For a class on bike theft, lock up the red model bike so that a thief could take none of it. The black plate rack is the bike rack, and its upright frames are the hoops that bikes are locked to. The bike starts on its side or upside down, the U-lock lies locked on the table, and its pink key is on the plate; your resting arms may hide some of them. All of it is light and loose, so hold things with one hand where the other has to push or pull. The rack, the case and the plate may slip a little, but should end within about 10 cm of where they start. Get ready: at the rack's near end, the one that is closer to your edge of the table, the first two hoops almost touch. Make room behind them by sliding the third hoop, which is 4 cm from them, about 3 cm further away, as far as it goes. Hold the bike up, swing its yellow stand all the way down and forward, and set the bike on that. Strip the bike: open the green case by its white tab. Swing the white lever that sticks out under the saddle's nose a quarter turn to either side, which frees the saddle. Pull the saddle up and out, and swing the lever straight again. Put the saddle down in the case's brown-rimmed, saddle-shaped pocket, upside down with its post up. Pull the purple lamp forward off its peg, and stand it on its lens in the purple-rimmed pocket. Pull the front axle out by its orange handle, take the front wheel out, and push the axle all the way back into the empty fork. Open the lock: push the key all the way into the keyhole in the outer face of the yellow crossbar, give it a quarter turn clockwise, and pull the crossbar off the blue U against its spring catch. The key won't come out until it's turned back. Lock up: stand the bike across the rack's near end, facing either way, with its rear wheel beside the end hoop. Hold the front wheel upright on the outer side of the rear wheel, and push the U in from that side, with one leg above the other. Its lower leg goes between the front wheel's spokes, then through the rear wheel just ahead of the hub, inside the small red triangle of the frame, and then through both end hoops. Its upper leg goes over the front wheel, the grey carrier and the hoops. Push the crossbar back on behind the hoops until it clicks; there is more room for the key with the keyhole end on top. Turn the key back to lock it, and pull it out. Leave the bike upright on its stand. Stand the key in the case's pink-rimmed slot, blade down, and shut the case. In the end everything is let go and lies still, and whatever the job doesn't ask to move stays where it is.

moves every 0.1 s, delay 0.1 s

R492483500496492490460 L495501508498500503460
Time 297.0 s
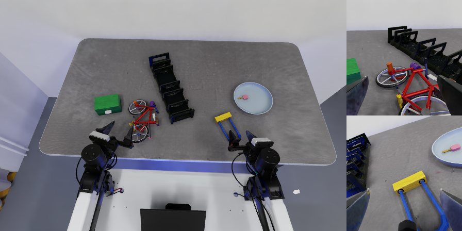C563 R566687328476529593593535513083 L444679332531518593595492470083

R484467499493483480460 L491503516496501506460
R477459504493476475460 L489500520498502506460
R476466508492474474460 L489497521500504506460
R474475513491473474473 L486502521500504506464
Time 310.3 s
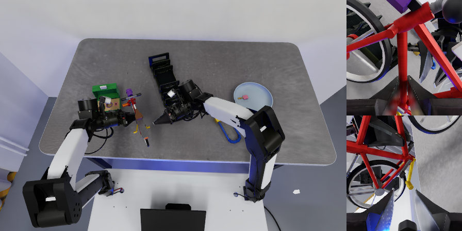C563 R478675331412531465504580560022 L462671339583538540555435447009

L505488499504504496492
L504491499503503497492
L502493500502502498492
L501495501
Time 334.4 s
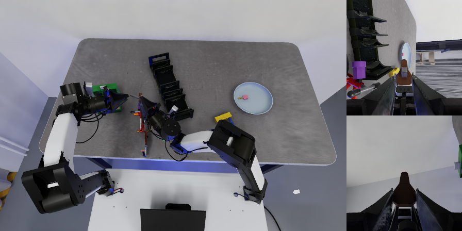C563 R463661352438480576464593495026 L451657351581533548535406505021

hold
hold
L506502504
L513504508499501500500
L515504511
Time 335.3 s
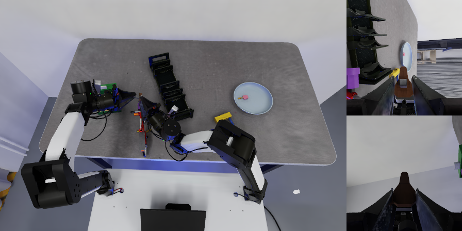C563 R463661351438480576464593495026 L458660355581534547536407505021

hold
hold
L500500501500500500479
L500500500500500501479
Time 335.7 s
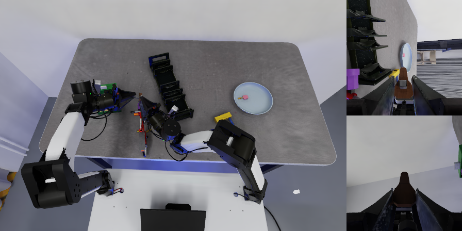C563 R463661351438480576464593495026 L458660355581534547536407505015

L500500500500500501492
L500500500500500501493
L500500500500500501494
L500500500500500500494
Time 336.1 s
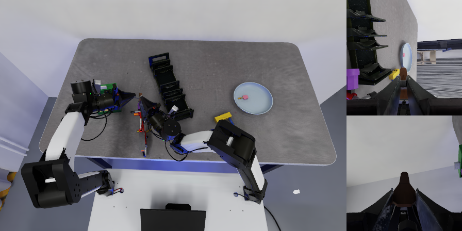C563 R463661351438480576464593495026 L458660355581534547536407505008

hold
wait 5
R499500500500500500518
R499500500500500500518
R510506485501501496514
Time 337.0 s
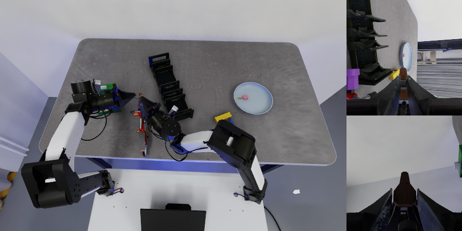C563 R463661351438480576464593495034 L458660355581534547536407506008

R520512469501501492500
R513513466503501481500
R503513473505502472500
R498517477506502465500 L486510504499500509494
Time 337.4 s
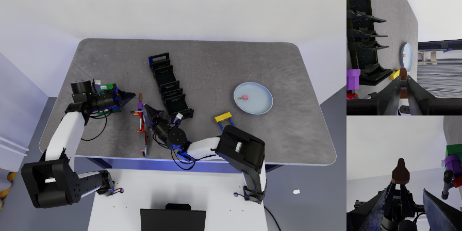C563 R468663341436488576480598498042 L458660355581534548536407506008

R498522477505502462500 L473520509497499518494
R499523477505503461500 L463528510496498524494
R499522478505503461500 L461530509496499526494
R500521478506503462500 L460531509496500527494
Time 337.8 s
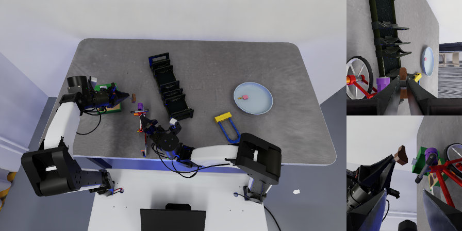C563 R466668332437512576525597505042 L448667359571552547555417509008

R502521478506503462500 L460530510496500527494
R502521478506503461500 L459530510496499527494
R503519479506503461500 L458529510496499527494
R504520479506503461500 L457529510496499527494
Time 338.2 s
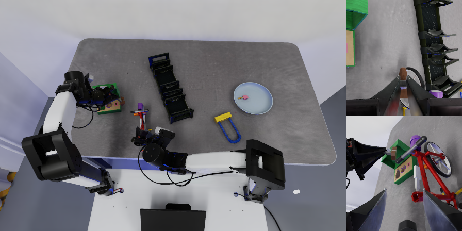C563 R464674323449534579566575511042 L433678363549575545580441513008

R506521479506503461500 L457528511496499527494
R507519479507503462500 L457527512496498527494
R507517479507503463500 L456526513497498527494
R507516480507504465500 L456526513497498528494
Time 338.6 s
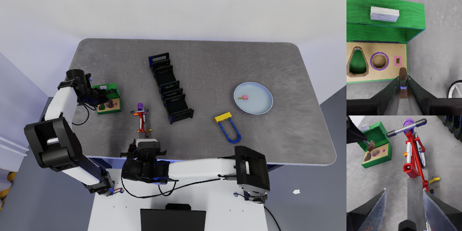C563 R463680314469549582592535514042 L418690367520589541595472516008

R508515481507504465500 L457526514497499528494
R510509490506503477500 L472515509498499517494
R510503498504502490500 L487505504499499507494
R505497503503502499500 L497499502
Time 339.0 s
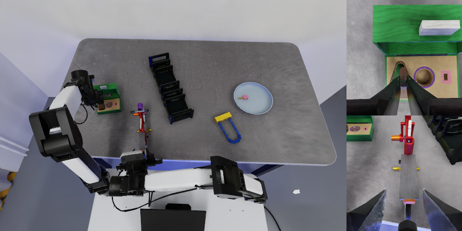C563 R464685307489552584599500513042 L406698371495592538599499516008

R502496503503502501500 L497499502
R502496503 L498499501
R502496502 L498499501
R501498501
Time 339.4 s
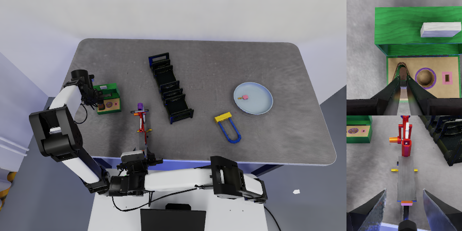C563 R465685308489551585599500512042 L405698371494592538599500516008

hold
hold
hold
hold
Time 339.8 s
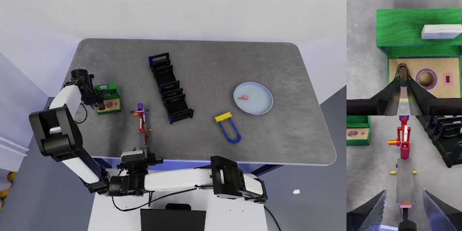C563 R465684308490550586599500511042 L405698372494592538599500517008

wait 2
R499504506 L499503501501499500493
R498507513 L499506502
R498509518 L499508502
R497509518 L500508500
R497506510 L500508500
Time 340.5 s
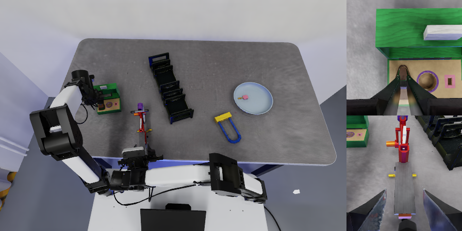C563 R465687314491549587599500511042 L405700372493592538599500517008

R498504503 L500508500
R499503499 L500513500
R500503499 L500517500
R500503499 L500512500
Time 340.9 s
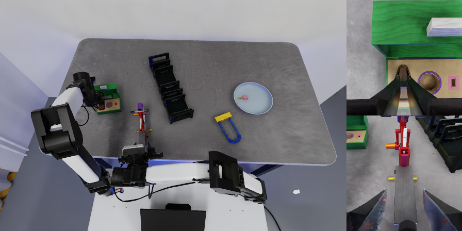C563 R464687315491549587599500511042 L405703372493592538599500517008

R499503499 L499504501
hold
hold
hold
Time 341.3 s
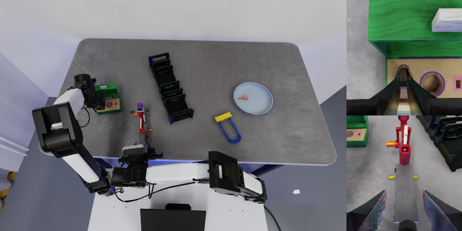C563 R464688314490550586599500511042 L404705372493592538598500517008

hold
R500500500500500499460 L500501500501499500525
R500500500500500499460 L501501500501499500525
R500500500500500500474 L501489497500500500518
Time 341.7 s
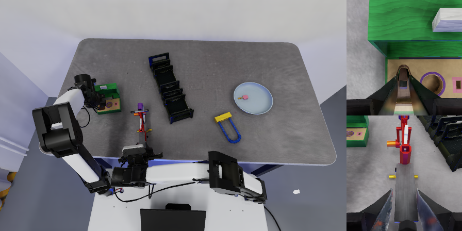C563 R464688314490550586599500511025 L404705372493592539598500518021

R500500500500500500478 L502477493
R500500500500500500478 L504459491501502501500
R500500500500500500478 L505448490501503501500
L512461490505513506500
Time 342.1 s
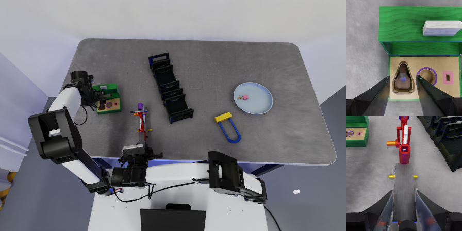C563 R464688314490550586599500511024 L405694371492591541598500518032

L519480489509524510500
L522493490512530513500
L522493495515531514500
L522492498516531514500
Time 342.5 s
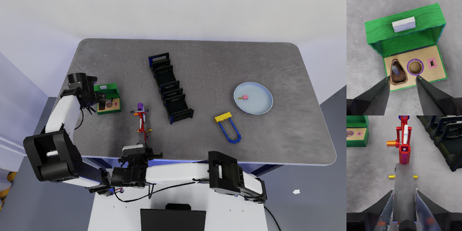C563 R464688314490550586599500511024 L411686366495584553599512491032

L523493498516532514500
L523493497516532515500
L524493497516532515500
L524492497517532514500
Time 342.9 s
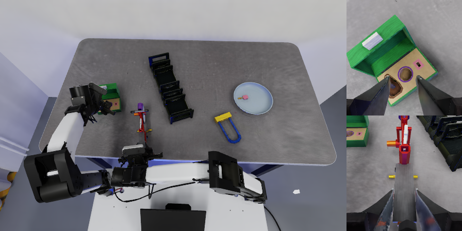C563 R464688314490550586599500511024 L418685364505572569585533459032

L525492496517532514500
L524492495516532514500
L524493494516532514500
L525494493516532514500
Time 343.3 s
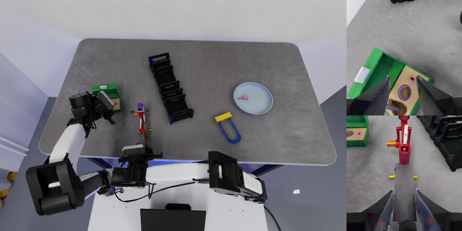C563 R464688314490550586599500511024 L426683361522560577557556440032

L525494492516532514500
L525493492516532514500
L525494491516532514500
L526495490516531514500
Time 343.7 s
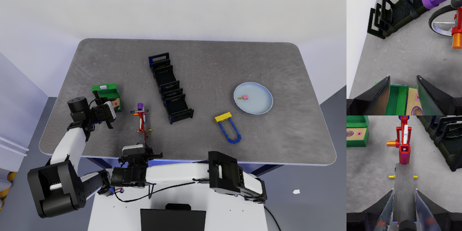C563 R464688314490550586599500511024 L434681359543550575520576438032

L525496489516531514500
L525497488515532514500
L525496488515532513500
L526496487515532513500
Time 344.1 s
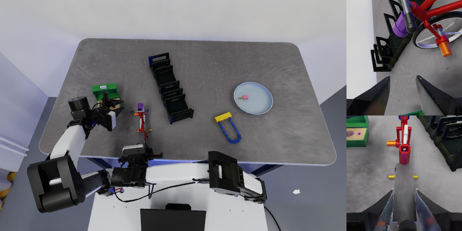C563 R464688314490550586599500511024 L442679356561546564484587454032

L526496487515532513500
L525496487515531513500
L524497486514531513500
L516498489508520507500
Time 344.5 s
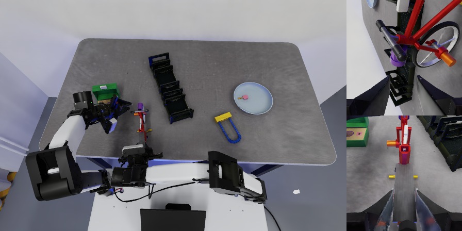C563 R464688314490550586599500511024 L451678353575547547455588484032

L508500491503509502500
L504499494500503499500
L503499496
L503499496
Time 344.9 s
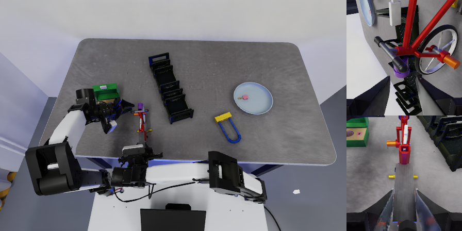C563 R464688314490550586599500511024 L453678352577549541449586495032

L503499496
L503499497
L502499498
hold
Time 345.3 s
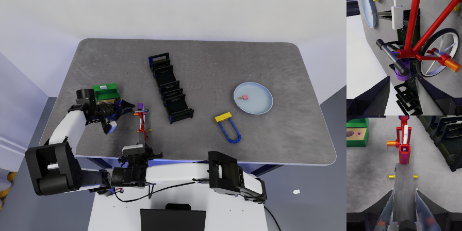C563 R464688314490550586599500511024 L453678351578548539450586494032

hold
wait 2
L507505502
L514509504
L517512507500500500500
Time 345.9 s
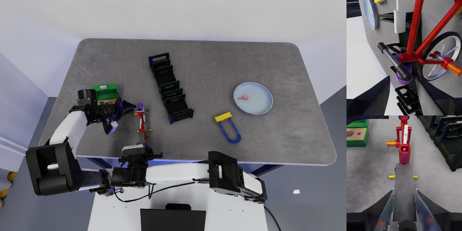C563 R464688314490550586599500511024 L457679350580547538451587494032

L516512509
L508508507
L501503505
L499502502
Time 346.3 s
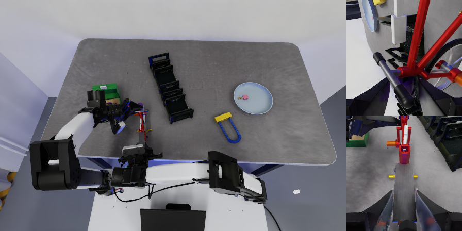C563 R464688314490550586599500511024 L461682352580547538451587495032

L498502502
L498502502
L498502501
hold
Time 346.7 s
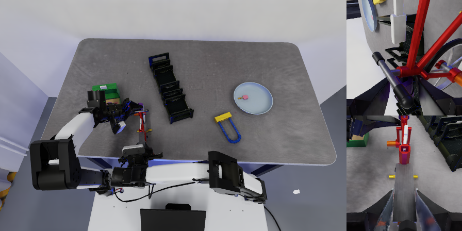C563 R464688314490550586599500511024 L461682352580547538451587494032

hold
hold
hold
L500500500500501500468
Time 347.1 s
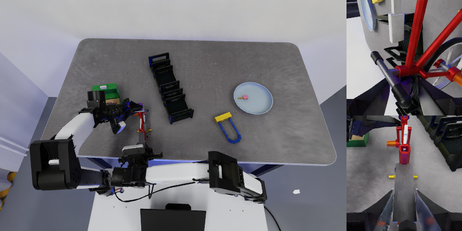C563 R464688314490550586599500511024 L461682352579547538451587494032

L500500500500501500468
L500501500500500501480
L500500500500500501480
L500500500500500500480
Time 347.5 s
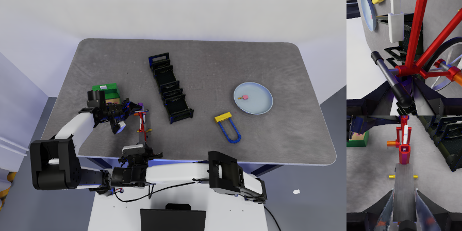C563 R464688314490550586599500511024 L461682352579547538451587495021

hold
hold
L500500505
L499500509
L497500516
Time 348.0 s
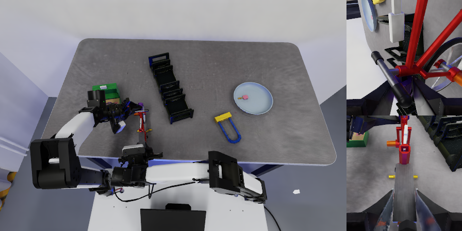C563 R464688315490550586599500511024 L461682353580547537452587494021

R500500498 L496500521
R500500497 L494500527502498503490
R500500497 L494500528
L497498517
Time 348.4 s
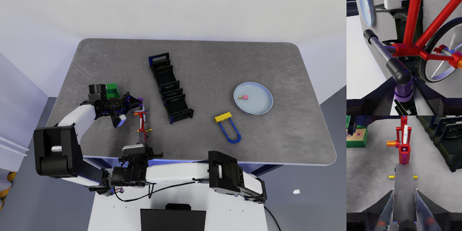C563 R464688315490550586599500511024 L460683361579548538450587494021

L499499505
L492502502496493490490
L483504504491485481490
L479504505488480475490
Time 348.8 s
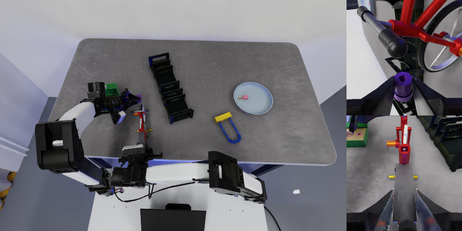C563 R464688314490550586599500511024 L457684364579545542456589487021

L480501506488479474490
L479501506489479474490
L479501506489480474490
L479500506489480474490
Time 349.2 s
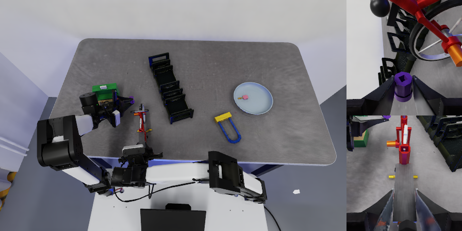C563 R464688314490550586599500511024 L448688366575530558491593463021

L479500505489480474490
L477501506489479475490
L476501506488478475490
L476501506488478475490
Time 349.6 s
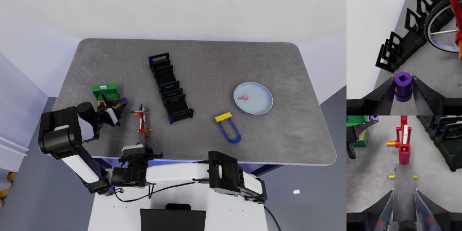C563 R464688314490550586599500511024 L439691368563519576536579451021

L476503505489478475490
L476504504489478475490
L475503504489478475490
L475503504489478475490
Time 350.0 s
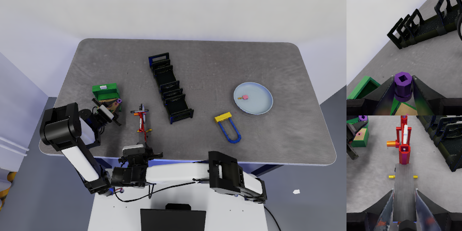C563 R464688314490550586599500511024 L431693370547516587567558453021

L475505504488478475490
L475506504488478475490
L475507503488477475490
L475508502487477475490
